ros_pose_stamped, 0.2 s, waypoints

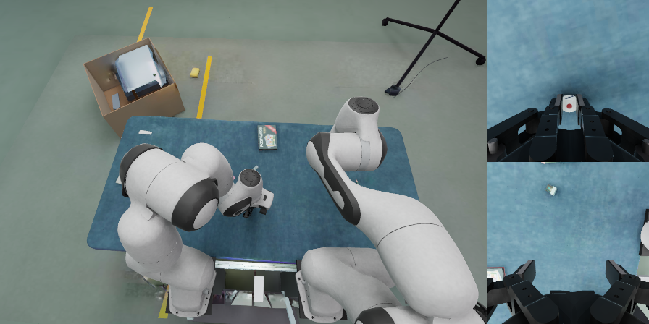R 333 -244 311, -1 -2 -100, -100 -3 1, 85. L 266 27 24, 0 -1 -100, -96 30 0, 16. Camera -84 26 1122, 47 3 -88, 4 -100 -2
right_pose: {position: {x: 0.3331, y: -0.2436, z: 0.3107}, orientation: {x: 0.716, y: -0.698, z: 0.004, w: 0.008}}
right_gripper: {position: 0.0849}
left_pose: {position: {x: 0.2657, y: 0.0271, z: 0.0237}, orientation: {x: 0.594, y: -0.805, z: 0.001, w: 0.004}}
left_gripper: {position: 0.0163}

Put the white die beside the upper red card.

left_pose: {position: {x: 0.2648, y: 0.0284, z: 0.0279}, orientation: {x: 0.593, y: -0.805, z: -0.002, w: 0.002}}
left_gripper: {position: 0.0004}
